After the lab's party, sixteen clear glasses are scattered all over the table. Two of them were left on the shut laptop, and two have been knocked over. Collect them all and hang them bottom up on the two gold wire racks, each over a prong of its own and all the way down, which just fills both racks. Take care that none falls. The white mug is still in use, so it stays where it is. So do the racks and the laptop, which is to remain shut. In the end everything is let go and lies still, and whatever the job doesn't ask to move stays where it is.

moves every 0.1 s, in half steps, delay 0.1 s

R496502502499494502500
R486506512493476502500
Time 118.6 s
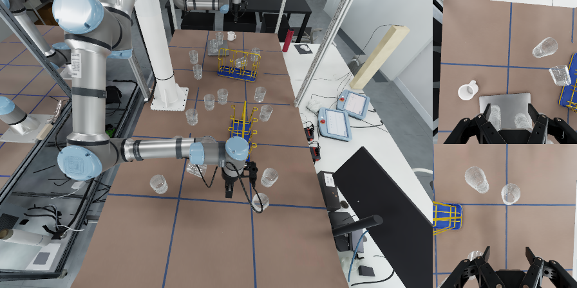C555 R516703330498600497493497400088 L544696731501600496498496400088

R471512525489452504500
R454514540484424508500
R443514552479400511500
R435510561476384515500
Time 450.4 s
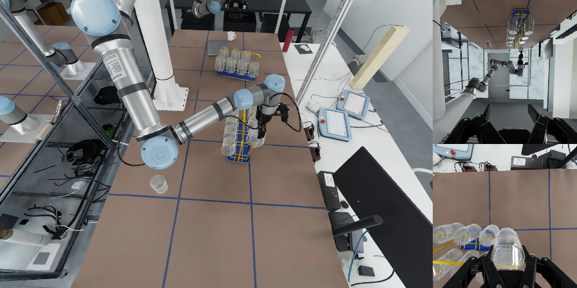C555 R557689397502600501489501401071 L527608569488496401599499488088

R491504483499506504490
R496502492
R498502496
hold
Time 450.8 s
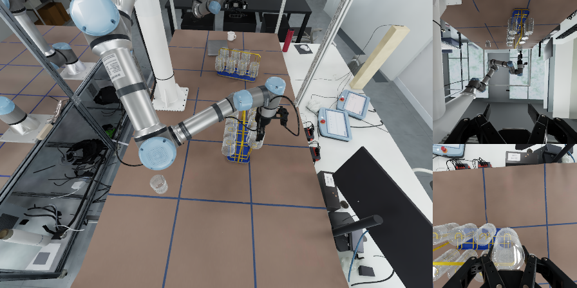C555 R556690395500600500486500401071 L527608569488496401599499488088

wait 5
R499506502 L507504490500502497500
R499512502 L512506481499504492500
R499512502 L513506480499504492500
R499522502 L515508474499506489500
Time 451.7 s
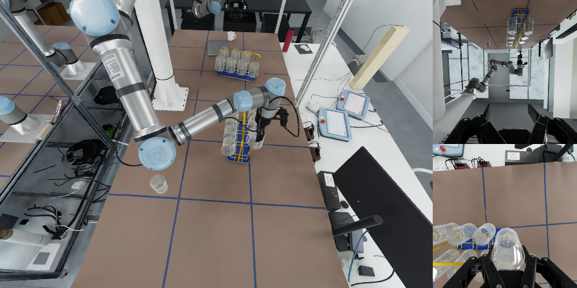C555 R556690394500600500486500401071 L528609568487497401599498487088

R499530502 L518510471497506488500
R499538502 L520512465498508486500
R499544502 L522514461497508485500
R499548502 L523514460497508485500
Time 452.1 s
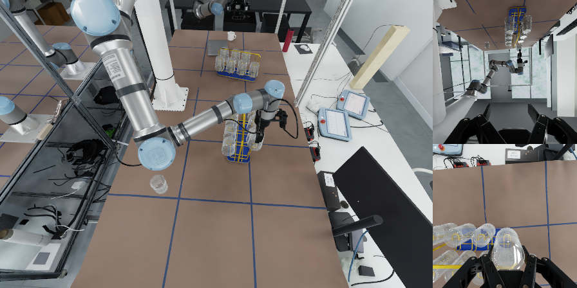C555 R555693394500600500486500401071 L530610566485496401599493486088

R499550502 L524514458497510485500
R499550502 L524514458497510485500
R499544502 L521512463497508485500
R500544503 L521514463497508485500
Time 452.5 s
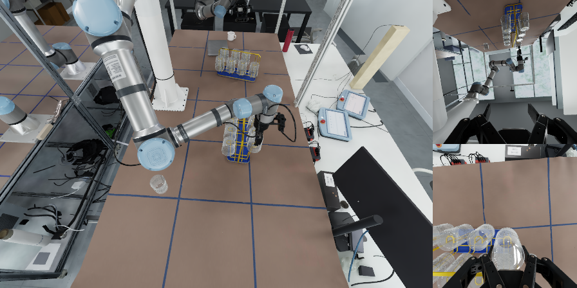C555 R555699394500600500486500401071 L533612560481496402597486482088

R500544503 L521514463497508485500
R500546503 L522514461497508485500
R499548502 L522514461497508485500
R499550502 L523514460498510483500
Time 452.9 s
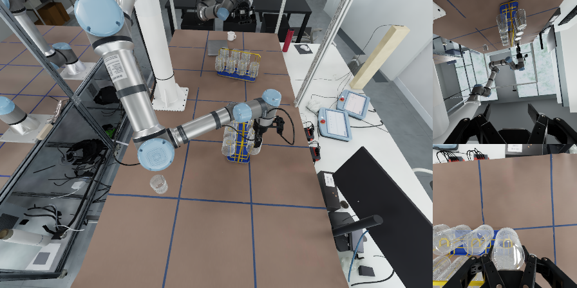C555 R555704394500600500486500401071 L536613557478496402596481479088

R499550502 L523514460498510483500
R500550500 L524514458496510482500
R500542500 L521512463497508485500
R499534502 L521512463497508485500
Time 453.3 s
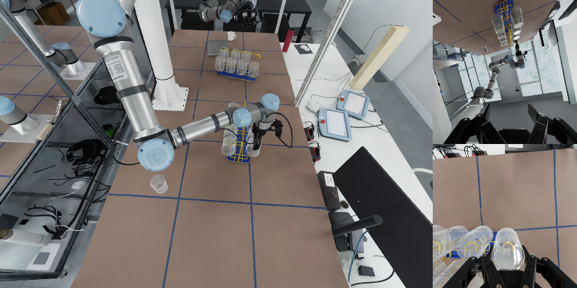C555 R555710394500600500486500401071 L539615552474497404593473476088

R500524503 L521514463497508485500
R500516503 L515510471497506488500
R500510503 L516510469497506488500
R499506502 L517510468497506488500
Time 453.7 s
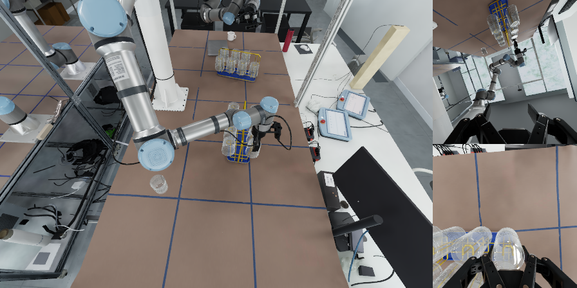C555 R555713394500600500486500401071 L542616548471497404591467473088

R499504502 L513510473497506490500
R499502502500500500514 L515510471497506490500
R499502502500500500509 L515510471497506490500
R500502500500500500509 L515508474497506490500
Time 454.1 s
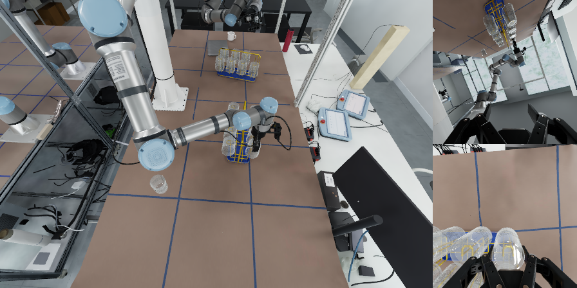C555 R555714394500600500486500401071 L543618545469498405589464472088

R500494500500500500509 L515508474497506490500
R500486500500500500508 L514508475497506490500
R500480500 L512508474497506490500
R500476500 L511508476497506490500
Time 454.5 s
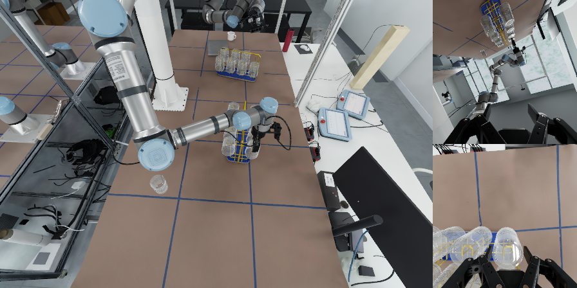C555 R555714394499600500486500401080 L546619542466498406586460470088

R503474500 L510508477499506492500
R503474500 L509506479499504492500
R503476502 L509506482499504492500
R502478501 L508504483498504493500
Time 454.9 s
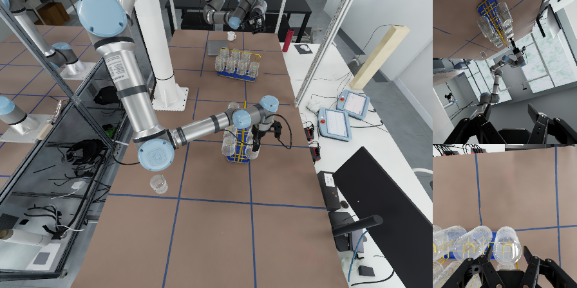C555 R555712394499600500486500401080 L547620539464499407584456469088

R502478501 L507504485499504494500
R502480501 L505504486499504494500
R502482501 L505504486
R502484501 L504504488
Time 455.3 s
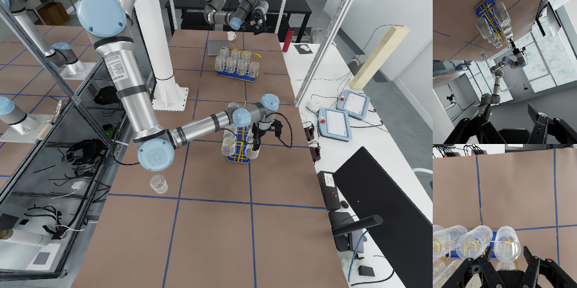C555 R555710394499600500486500401080 L548620538463499407583454468088

R503484502 L504502488498502496500
R504486501 L503502490
R504486501 L503502490
R503486500 L502502491
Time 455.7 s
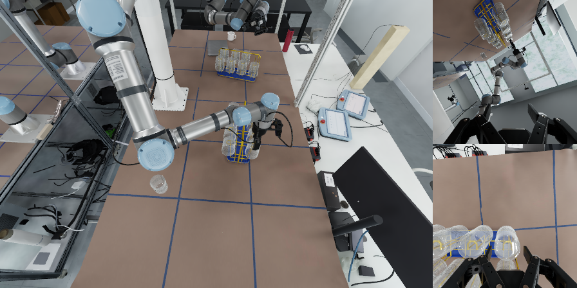C555 R555708394499600500486500401080 L549621537463500407582453467088

R502486501 L502502491500502497500
R502486501 L502502491
R502486501 L503502490498502496500
R502486501 L503502490
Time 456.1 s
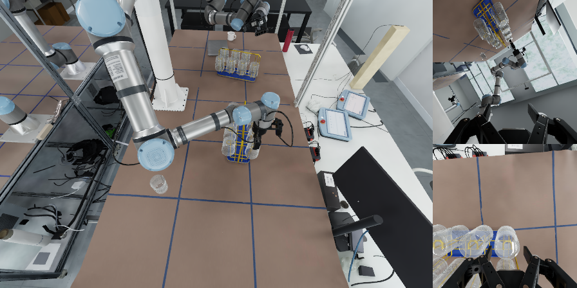C555 R555707394499600500486500401080 L549621536462500407581452467088

R502486501 L503502490
R502486501 L503502490500502497500
R502488501 L502500491
R502490501 L500500493
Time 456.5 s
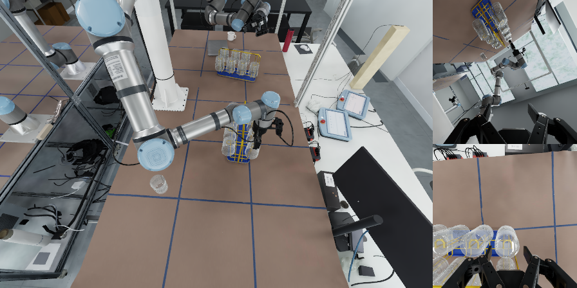C555 R555706394499600500486500401080 L550622535462500408581451467088

R502492501 L499500494
R503494502 L498500496
R503494500
R503496500
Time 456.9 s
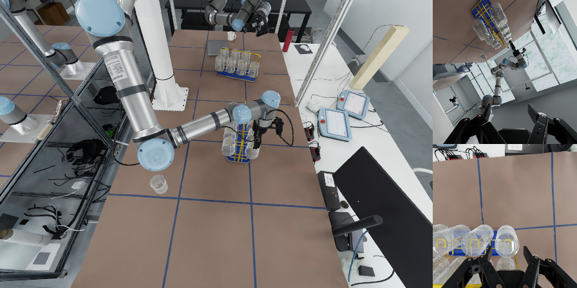C555 R555706394499600500486500401080 L550622535461500408580451466088

hold
hold
hold
R477482487
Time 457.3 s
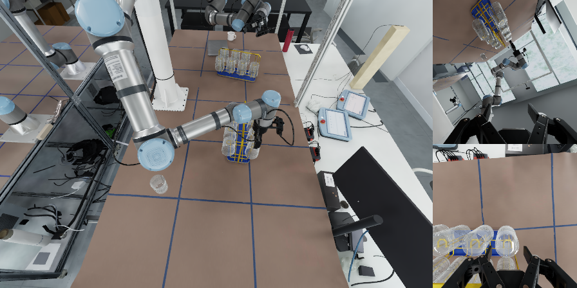C555 R555705394500600500486500401080 L550622534461500408580450466088

R424438462500498507500
R369396440501496511500
R353386435502496514500
R378408449501498511500
R416438468502498507500
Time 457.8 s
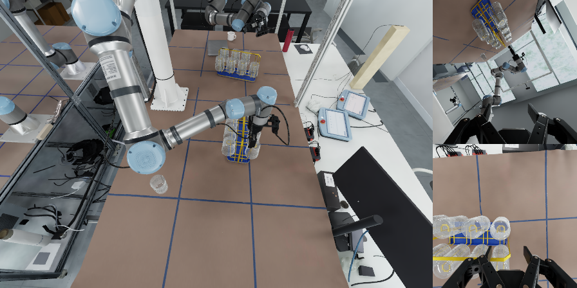C555 R546697390497600500487500401080 L550622534461500408580450466088

R451466482
R474484491
R486494495
R492500497
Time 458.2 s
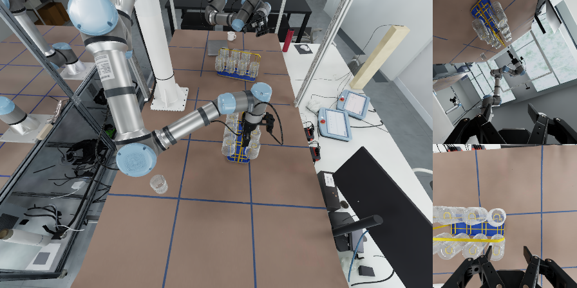C555 R536689386494600501488500401080 L550622534461500408580450466088

R497502498
hold
hold
hold
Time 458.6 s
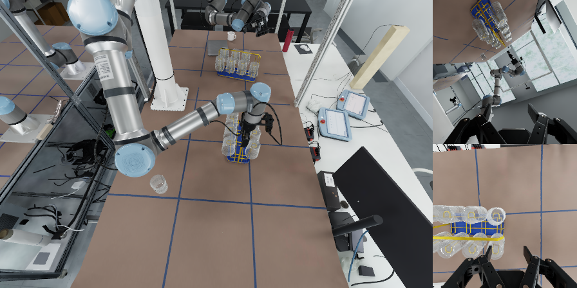C555 R535689386494600501488500401080 L550622534461500408580450466088

R495510496
R475532481500500503500
R440564459502498507500
R397602434503498512500
R348632409505496516500
R301654385505494519500
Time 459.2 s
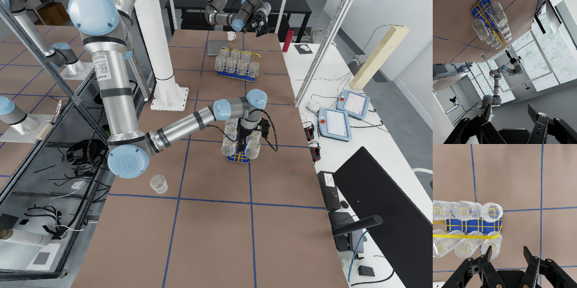C555 R529696381492600502488501401080 L550622534461500408580450466088

R331624405505496516500
R296624394504494518500
R261616385505494519500
R303590409505494516500
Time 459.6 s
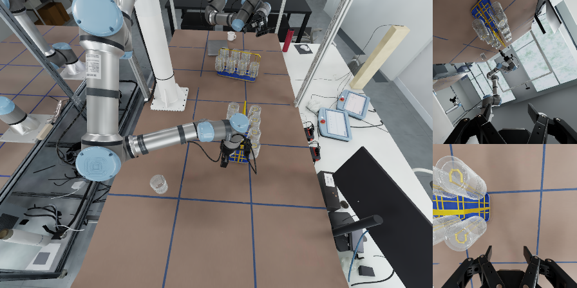C555 R511711370485599504489502401080 L550622534461500408580450466088

R264584397505494519500
R236568391504494521500
R285550413505496516500
R257536407504494518500
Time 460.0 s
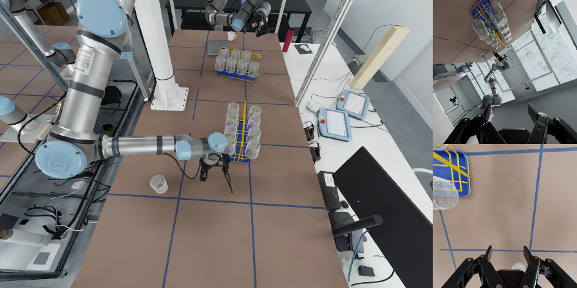C555 R480723356476597505492503400080 L550622534461500408580450466088

R245516408505494519500
R298506428503496515500
R290494429503496515500
R302482436505496514500
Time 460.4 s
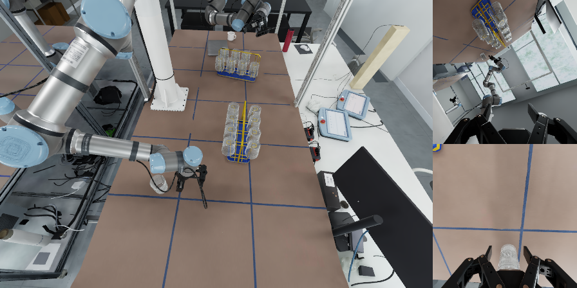C555 R452727345469595506493505400080 L550622534461500408580450466088

R317476443503496512500
R353476455503498510500
R401482472502498507500
R441488485
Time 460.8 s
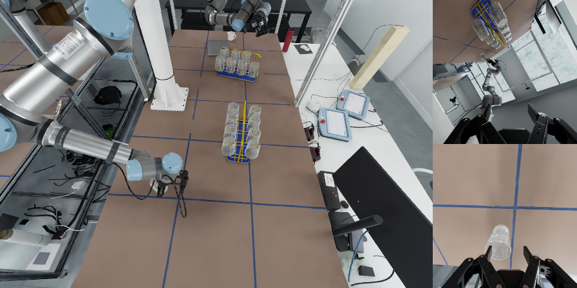C555 R432725338465593507494506400080 L550622534461500408580450466088

R470494492
R485496496
R494498498
hold
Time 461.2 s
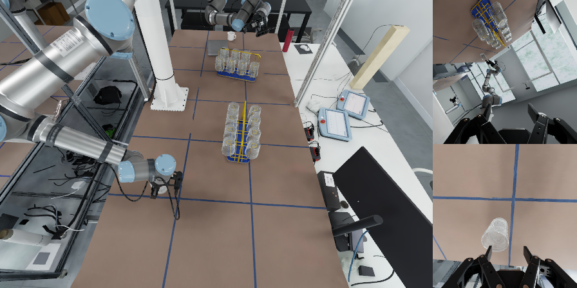C555 R425724337463593508495506400080 L550622534461500408580450466088

hold
hold
hold
hold
R499512502500500500460
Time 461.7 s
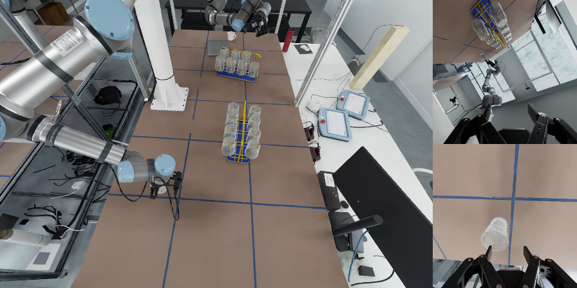C555 R424723336463593508495506400080 L550622534461500408580450466088

R499524502500500500460
R498536503500500500460
R498544503
R498546503500500500464
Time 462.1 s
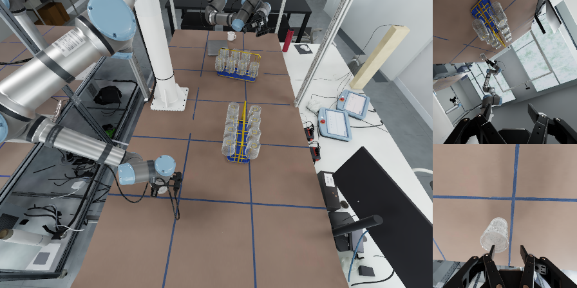C555 R424725336463593508495506400059 L550622534461500408580450466088

R498546503500500500479
R498544503500500500491
R499540502500500500491
R499528502500500500468
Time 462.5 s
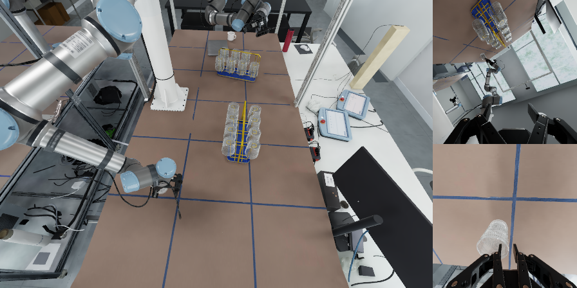C555 R424731337463593508495506400031 L550622534461500408580450466088

R500518500500500500470
R500508500500500500470
R500502500500500500470
R502488501500500500483
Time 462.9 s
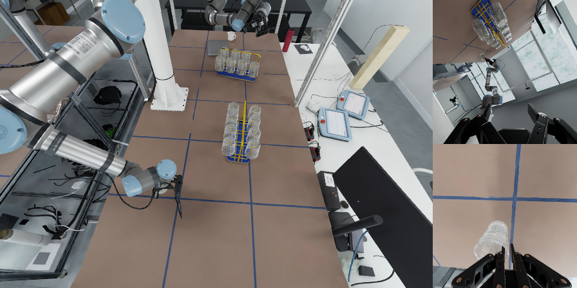C555 R423733337463592508494506400013 L550622534461500408580450466088

R502476501500500500493
R502464501500500500493
R500458500500500500493
R498454499
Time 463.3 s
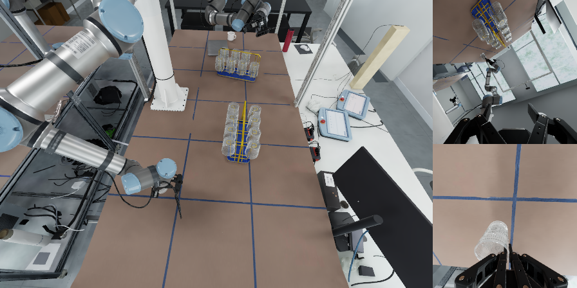C555 R424731337463593508495506400008 L550622534461500408580450466088

R498454499
R498464499
R499476502
R499486502
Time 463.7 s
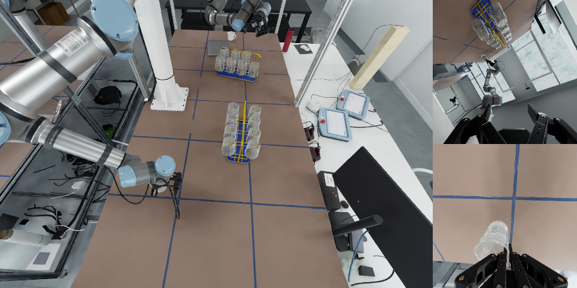C555 R424726337463593508495506400008 L550622534461500408580450466088

R499494502
hold
hold
hold
